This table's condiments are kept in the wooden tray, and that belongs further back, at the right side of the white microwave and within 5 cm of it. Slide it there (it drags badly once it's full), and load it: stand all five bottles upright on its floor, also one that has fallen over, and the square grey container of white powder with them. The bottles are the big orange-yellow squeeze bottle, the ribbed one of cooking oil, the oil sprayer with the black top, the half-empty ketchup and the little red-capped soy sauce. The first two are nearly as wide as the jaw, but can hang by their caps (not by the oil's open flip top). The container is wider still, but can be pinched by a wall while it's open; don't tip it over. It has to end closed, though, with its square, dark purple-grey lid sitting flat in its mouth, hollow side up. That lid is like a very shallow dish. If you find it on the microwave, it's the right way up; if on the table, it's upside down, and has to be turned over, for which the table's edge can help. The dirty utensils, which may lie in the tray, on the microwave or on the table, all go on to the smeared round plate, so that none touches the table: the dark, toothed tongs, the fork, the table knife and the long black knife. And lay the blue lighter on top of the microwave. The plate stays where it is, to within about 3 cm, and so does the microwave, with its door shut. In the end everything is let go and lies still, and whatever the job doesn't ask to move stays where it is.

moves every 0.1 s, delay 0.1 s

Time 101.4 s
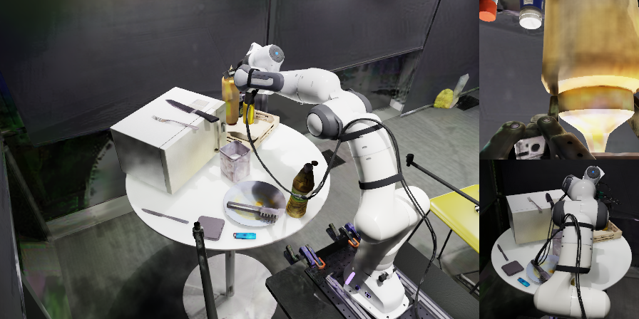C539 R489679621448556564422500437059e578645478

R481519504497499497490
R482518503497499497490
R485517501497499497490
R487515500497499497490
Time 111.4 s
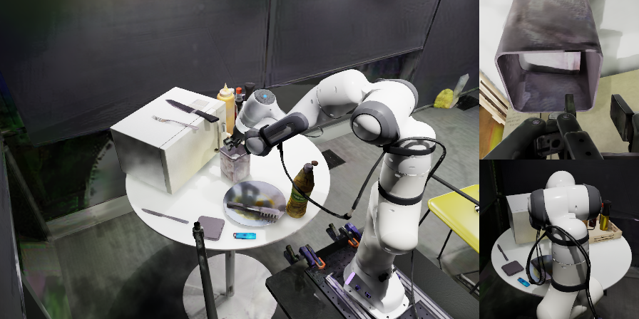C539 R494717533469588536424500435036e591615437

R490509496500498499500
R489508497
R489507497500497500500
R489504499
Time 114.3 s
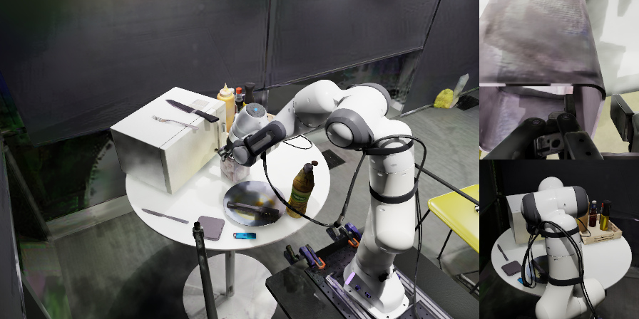C539 R487733535469588535426500433036e578621441

R499498501500499500464
R499499501500499500464
R500500500500500500467
R500500500500500500477
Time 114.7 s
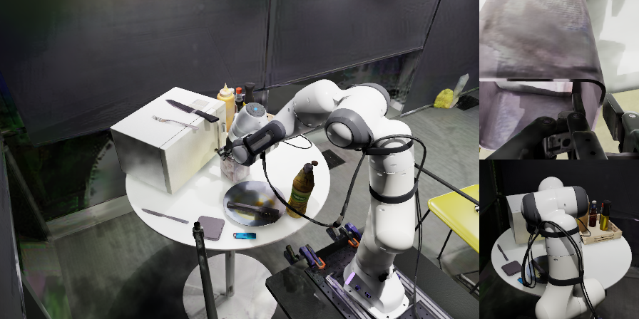C539 R487732536468588535427500432018e578621442

R500501499500500500487
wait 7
R500495499
R500490499
R500482499
R500474499
R500460499
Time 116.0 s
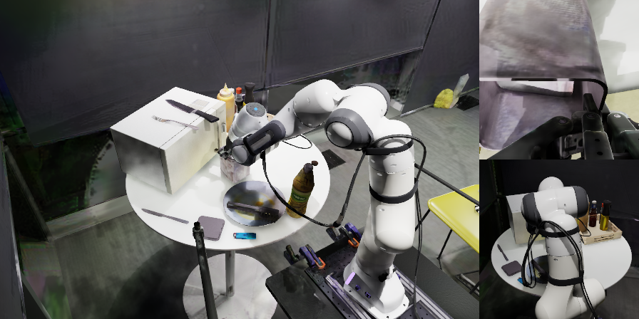C539 R487732536468588535427500432004e578621441

R500447499
R502442500
R504442500
R505455500
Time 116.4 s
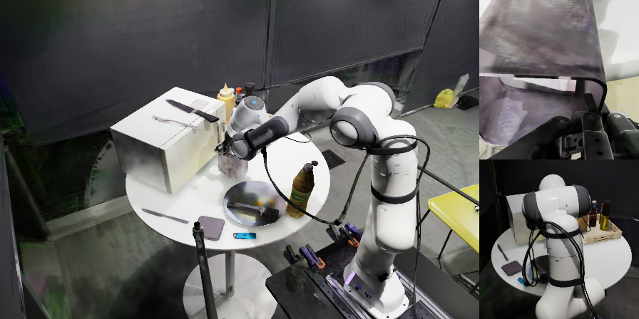C539 R485725536468588534427500432004e581619440

R506468500
R505477500
R505482500
R504482500
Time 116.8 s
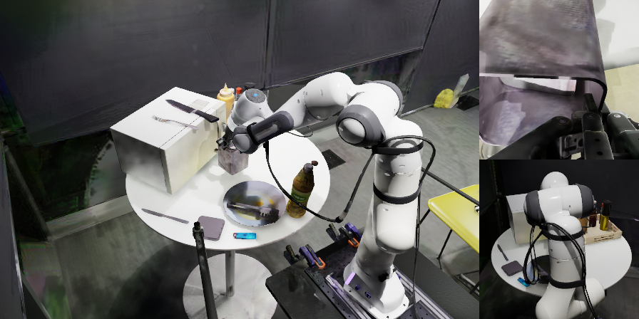C539 R486719536468588534427500431004e584618439

R504482501
R503483500
R502486500
R501492500
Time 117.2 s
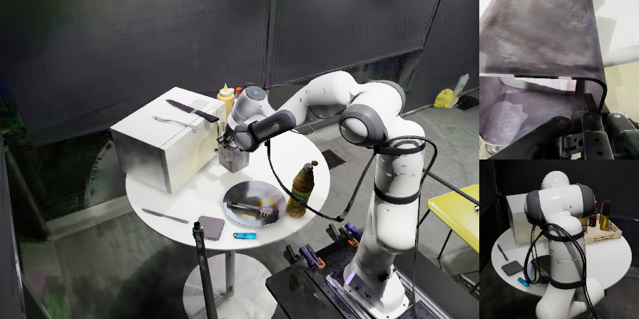C539 R486716536468588535427500432004e585617439

R501497500
R500502500
R499503500
R499503500
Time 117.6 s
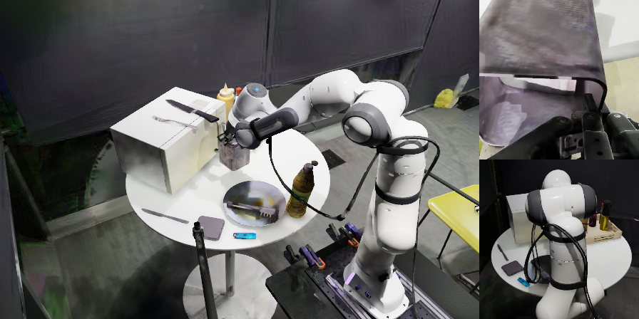C539 R487714536468588535427500432004e587616438

R499503500
R499503501
R500503501
R500503501
R500503501
R499502501
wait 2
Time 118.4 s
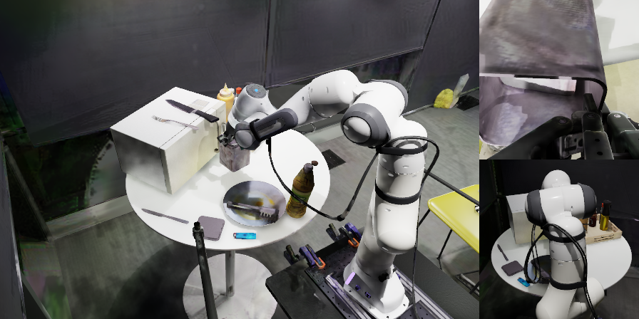C539 R487715535469588534427500432004e587617438

hold
R499499501
R499499501
R499499501
R499499501
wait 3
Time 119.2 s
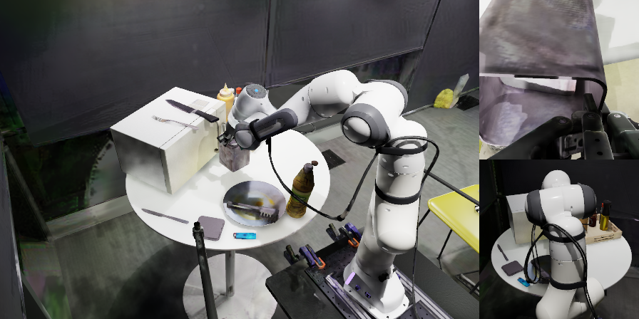C539 R487715536468588535427500432004e586617438

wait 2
R504494506500505500496
R508488513500510500496
R514489526500514499496
R520491536500516499496
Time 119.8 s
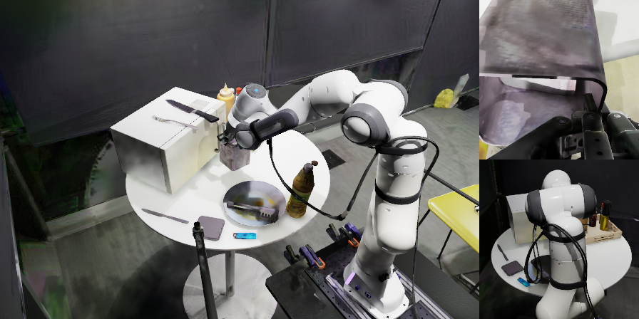C539 R488714537469588537423500436004e586617439

R520495535500515498496
R518498540500508497496
R516500542500502497496
R516500547500498497496
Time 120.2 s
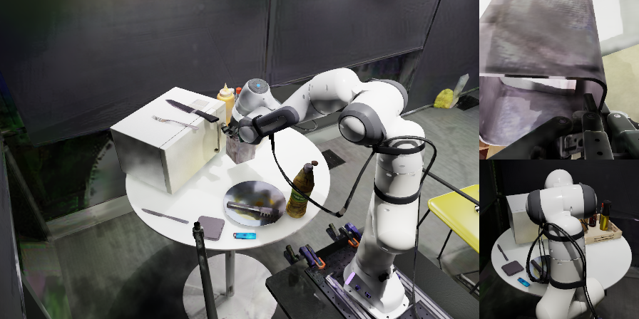C539 R494712548473587541416499446004e586617440

R511500535499497497496
R508499535499492497496
R504498536499487498496
R504496539499484498496
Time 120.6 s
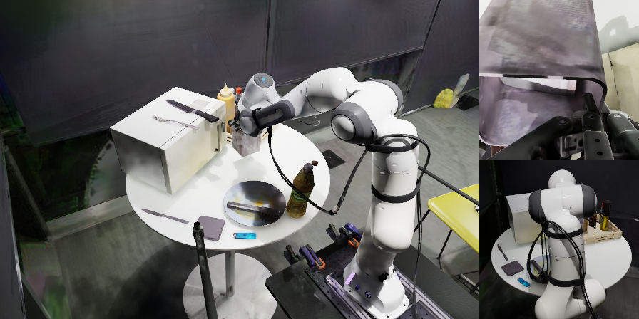C539 R499712560473587542417501444004e583619445

R505495545499481498496
R505495548499480498496
R502495545499480499496
R499496546499481499496
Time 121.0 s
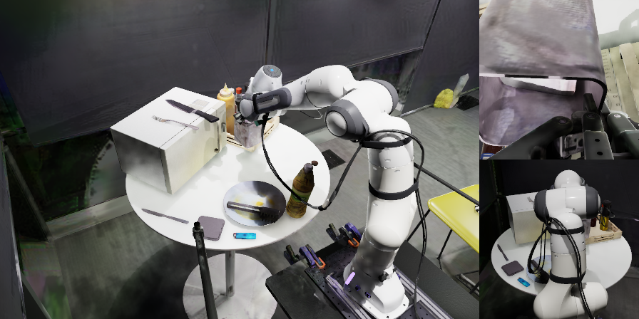C539 R503710572468587538427503432004e583623452

R496497546499482500496
R494498545499482500496
R492499535499486501496
R490502531499488501496
